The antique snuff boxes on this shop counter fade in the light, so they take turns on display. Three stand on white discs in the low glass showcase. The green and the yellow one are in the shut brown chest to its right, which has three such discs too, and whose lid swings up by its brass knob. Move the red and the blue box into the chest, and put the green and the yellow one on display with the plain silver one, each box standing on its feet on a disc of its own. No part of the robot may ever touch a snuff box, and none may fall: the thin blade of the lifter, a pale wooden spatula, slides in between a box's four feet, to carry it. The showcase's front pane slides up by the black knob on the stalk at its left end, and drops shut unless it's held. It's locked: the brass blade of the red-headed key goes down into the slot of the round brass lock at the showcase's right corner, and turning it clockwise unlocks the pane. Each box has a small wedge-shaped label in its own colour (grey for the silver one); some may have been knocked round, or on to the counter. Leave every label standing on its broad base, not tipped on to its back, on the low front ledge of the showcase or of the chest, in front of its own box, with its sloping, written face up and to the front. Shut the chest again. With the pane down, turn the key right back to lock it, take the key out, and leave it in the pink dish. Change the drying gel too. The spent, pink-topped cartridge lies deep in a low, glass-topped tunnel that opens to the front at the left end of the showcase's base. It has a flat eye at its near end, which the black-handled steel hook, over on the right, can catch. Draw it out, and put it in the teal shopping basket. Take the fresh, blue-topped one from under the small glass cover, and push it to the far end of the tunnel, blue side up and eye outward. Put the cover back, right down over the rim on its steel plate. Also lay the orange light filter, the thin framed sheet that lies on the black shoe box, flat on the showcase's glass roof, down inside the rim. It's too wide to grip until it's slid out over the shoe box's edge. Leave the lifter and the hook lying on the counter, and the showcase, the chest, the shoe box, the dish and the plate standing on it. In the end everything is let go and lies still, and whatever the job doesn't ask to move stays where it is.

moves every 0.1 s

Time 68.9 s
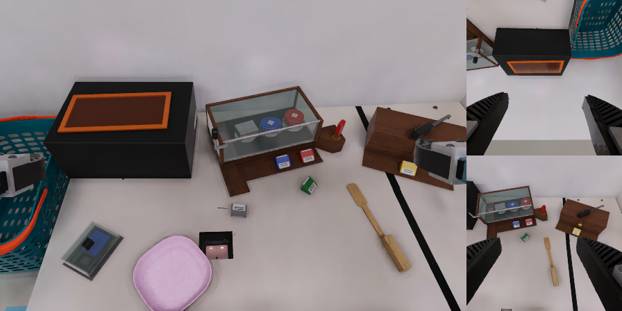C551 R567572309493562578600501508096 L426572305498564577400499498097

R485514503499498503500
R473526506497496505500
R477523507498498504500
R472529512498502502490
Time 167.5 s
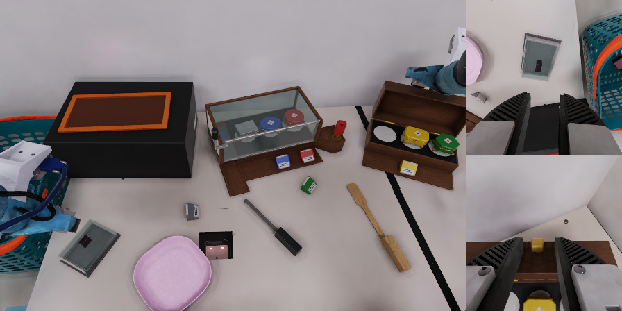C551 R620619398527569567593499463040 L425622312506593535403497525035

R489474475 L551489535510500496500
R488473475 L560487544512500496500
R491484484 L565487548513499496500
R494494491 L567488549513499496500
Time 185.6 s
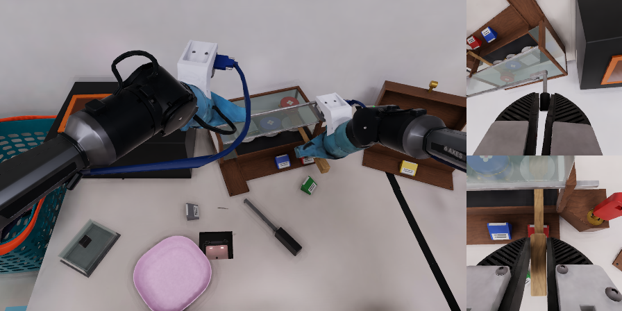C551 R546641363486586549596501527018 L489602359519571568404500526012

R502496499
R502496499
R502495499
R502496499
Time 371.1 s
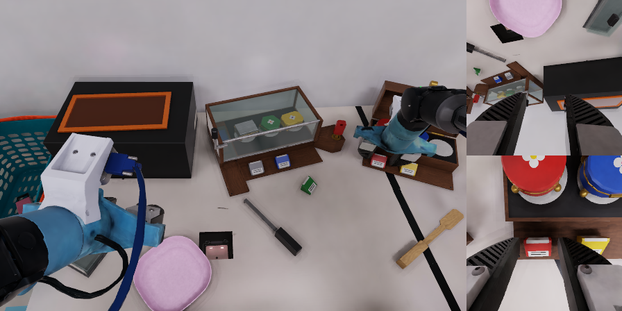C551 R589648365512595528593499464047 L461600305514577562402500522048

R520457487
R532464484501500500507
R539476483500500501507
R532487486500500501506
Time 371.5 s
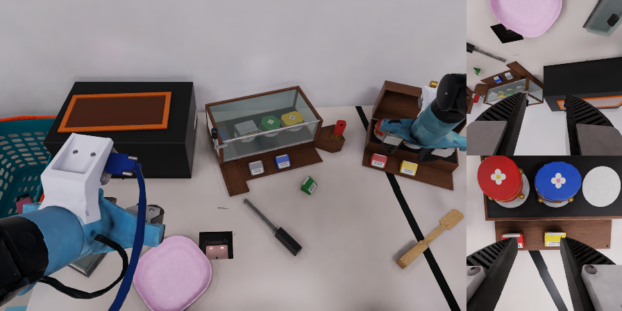C551 R600639360513595529593498462054 L461600305514577562402500522048

R524492488
R510494492
R501495495
R496496497
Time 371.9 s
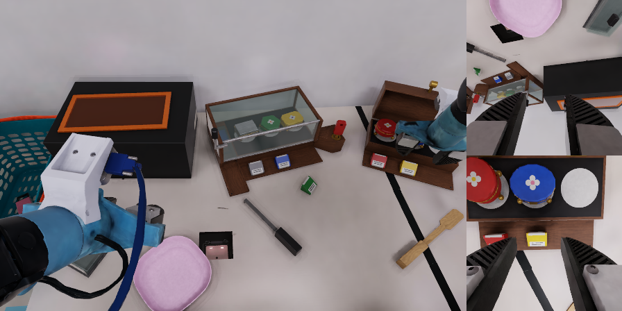C551 R606638358513595529593498463055 L461600305514577562402500522048

R495497497
R496496497
R496496498
R496497498
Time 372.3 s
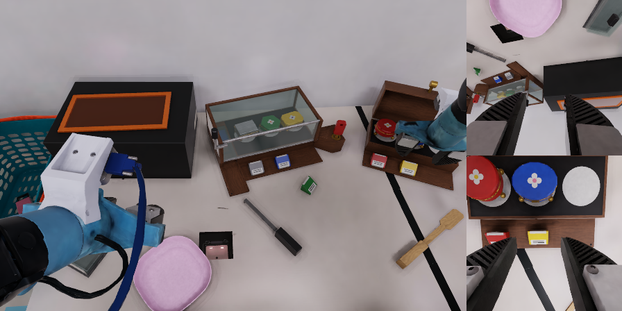C551 R605638358512595528593499463055 L461600305514577562402500522048

R498498499
hold
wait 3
R499509502
R499518504
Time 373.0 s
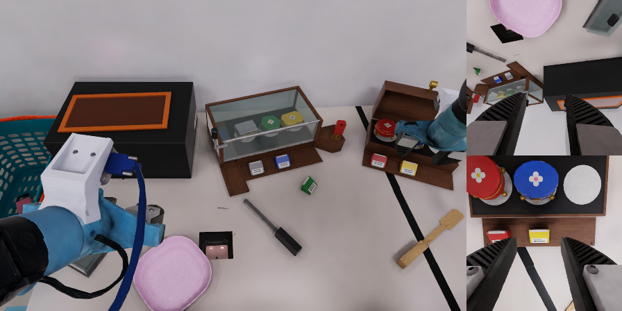C551 R604638357512595528593500463055 L461600305514577562402500522048

R499528506
R499534509
R500532509
R500526508
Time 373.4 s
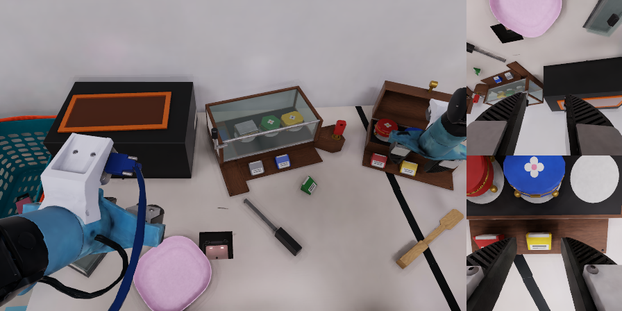C551 R605647359511595528593500463055 L461600305514577562402500522048

R500516506
R500509505
R500505504
R500505503
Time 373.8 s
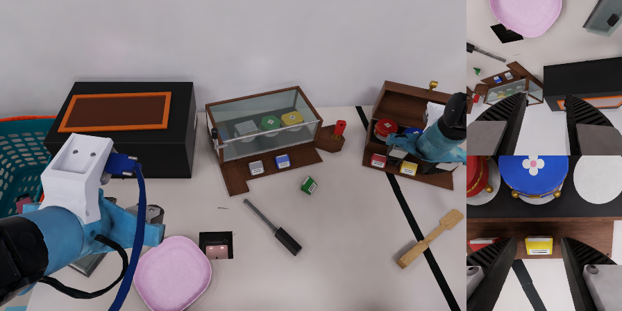C551 R605649359511595528593500463055 L461600305514577562402500522048

R500505503
R500505503
R500504502
R500502501
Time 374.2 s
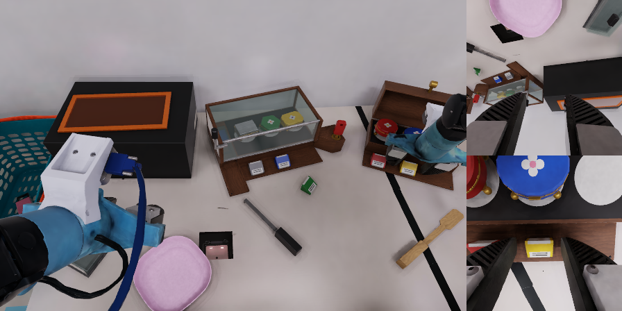C551 R605650360511595529593500462055 L461600305514577562402500522048

hold
hold
hold
R500500500500500500460
R500500500500500500460
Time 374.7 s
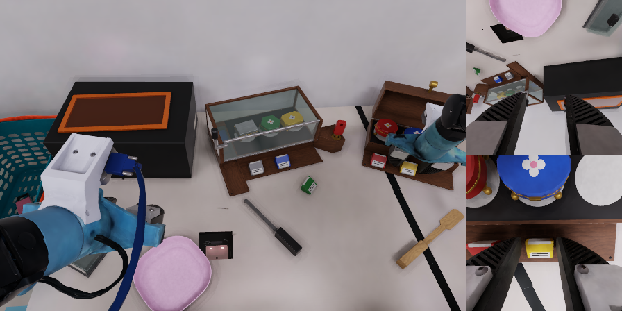C551 R605650360511595529593500463038 L461600305514577562402500522048

R500500500500500500460
R500500500500500500467
R500500500500500500467
R500500500500500500467
R498484499
R496469498500499500490
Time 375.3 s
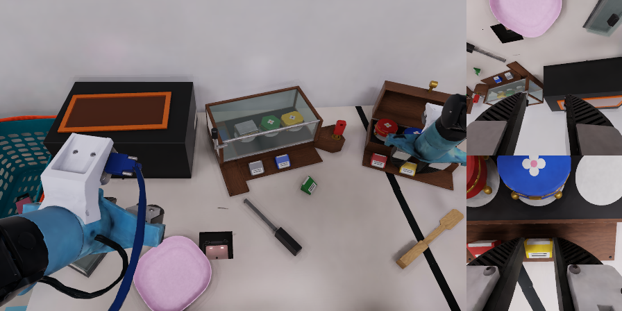C551 R604649360511595528593500463033 L461600305514577562402500522048

R472461489499491500490
R450457483500484500490
R427467481501477500490
R416480478499474501490
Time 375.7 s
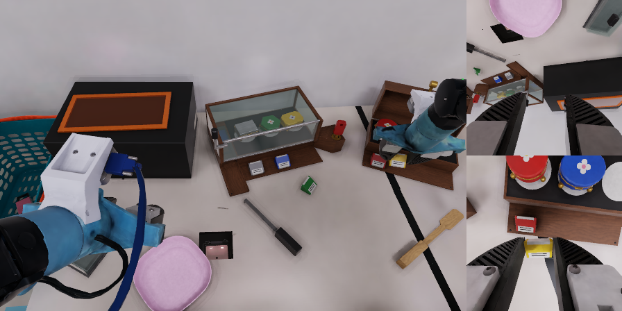C551 R589638356508595531598499480033 L461600305514577562402500522048

R413493490499473501490
R412500503499473501490
R416507522500475501490
R420512535500476501490
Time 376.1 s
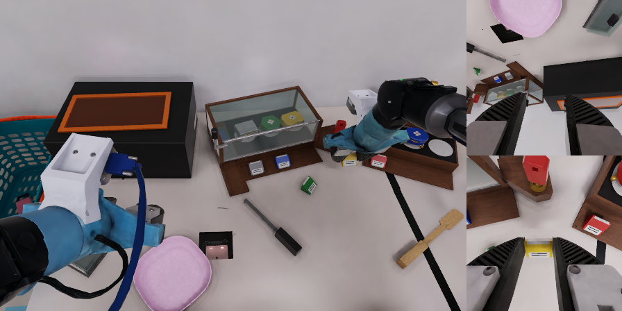C551 R561639359498595530599498510033 L461600305514577562402500522048

R433518538500480501490
R443522534500483501490
R464523521500489501490
R480522512500494501490
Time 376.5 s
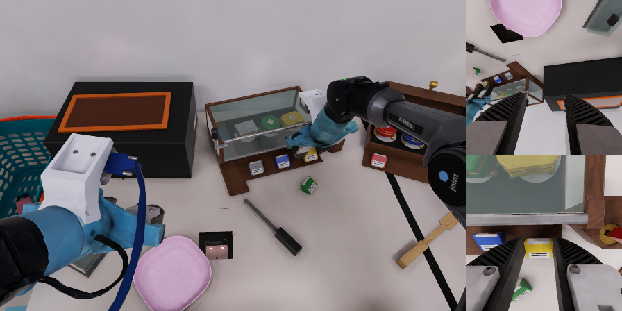C551 R544648368494596528596498528033 L461600305514577562402500522048

R492512506
R496502505
R497498504
R498499502
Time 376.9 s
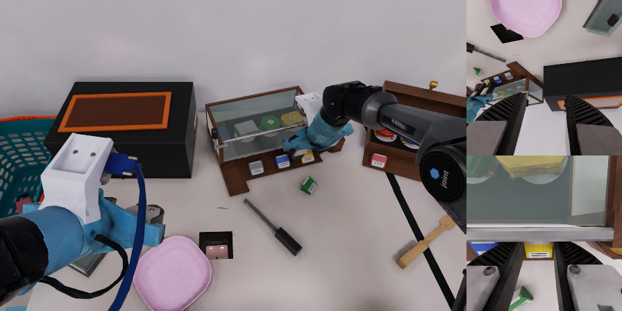C551 R544650369493596528596498529033 L461600305514577562402500522048

R498498502
R498498502
R498498502
R498499502
R499498502
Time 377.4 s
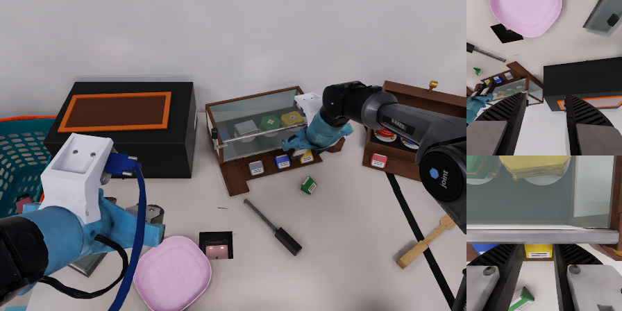C551 R543650369492596528596499529033 L461600305514577562402500522048

R500498501
hold
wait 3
R500499501501500500515
R500499501501500500515
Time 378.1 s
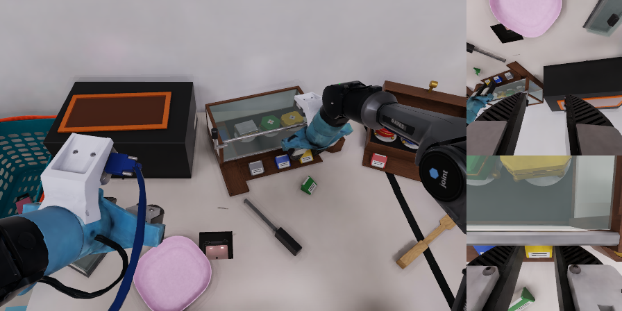C551 R543650370492595529596499529039 L461600305514577562402500522048

R500499501501500500514
hold
hold
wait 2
R500485496
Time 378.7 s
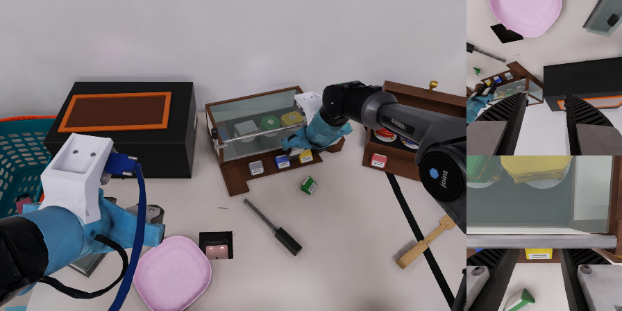C551 R543650370492595530596499529048 L461600305514577562402500522048

R500470493
R481465485499501501500
R461465480
R455478480
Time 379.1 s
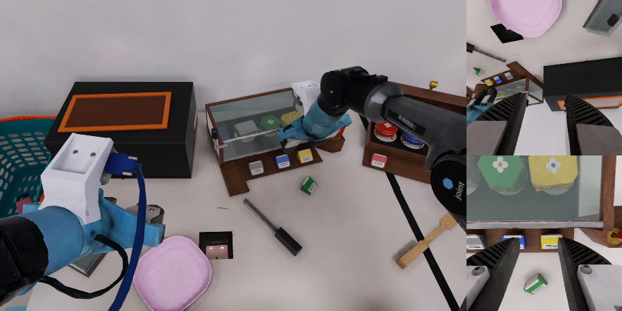C551 R536639367490595530596501528048 L461600305514577562402500522048

R460488482499501499500
R479496489
R493498495
R501499499
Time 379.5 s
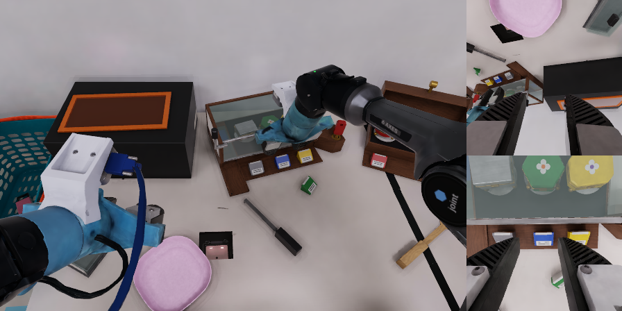C551 R527637364490595530596501528048 L461600305514577562402500522048

R502499500
R502500500
R502500499
R502500499
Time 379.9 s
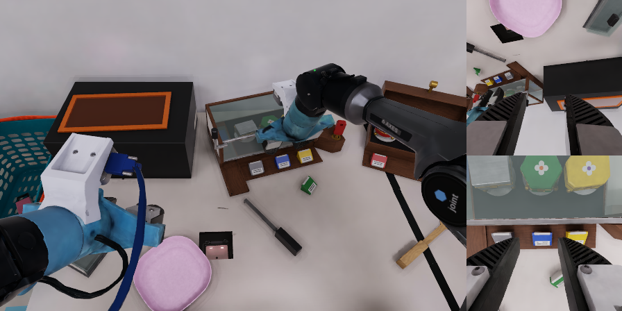C551 R528637364491595530596500527048 L461600305514577562402500522048

R502501499
hold
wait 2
R500510501
R501520502
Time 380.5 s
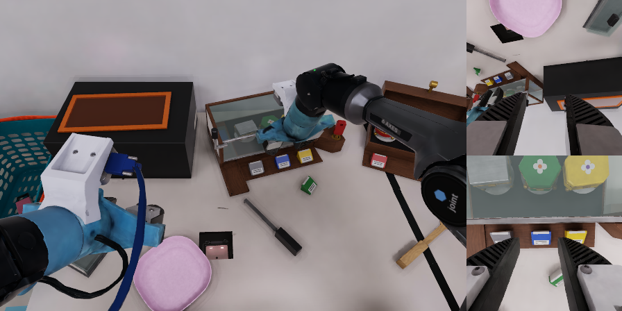C551 R528638364492595530596500527048 L461600305514577562402500522048

R500529504
R500536504
R500532504
R500526504
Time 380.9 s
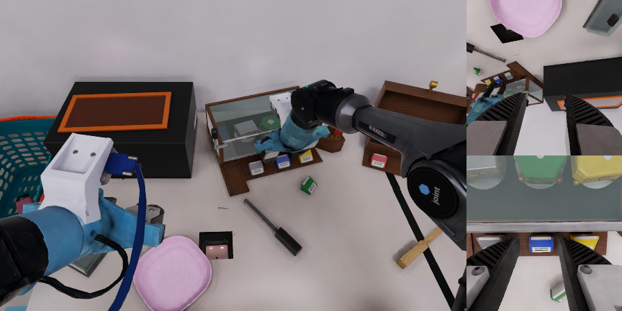C551 R528647365492595529596499528048 L461600305514577562402500522048

R500516504
R501509503
R501505501
R502504501
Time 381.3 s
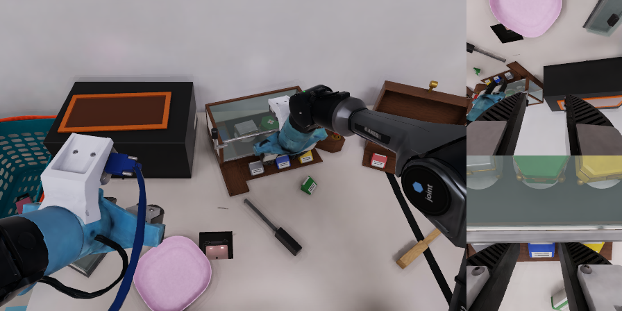C551 R527649365492595530596500528048 L461600305514577562402500522048

R502504500
R502504500
R502504500
R501502500
